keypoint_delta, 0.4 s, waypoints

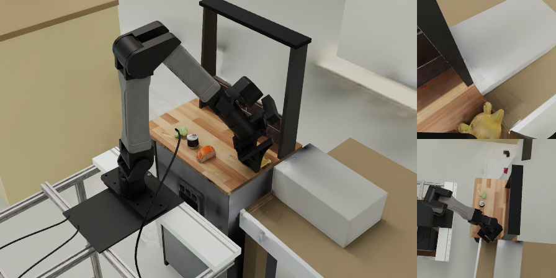R 122 909 1078, 61 79 3, 7 -1 -100, 74. Camera 927, 0 61 79, 100 0 0

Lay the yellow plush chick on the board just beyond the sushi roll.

R503502502504498479501498518
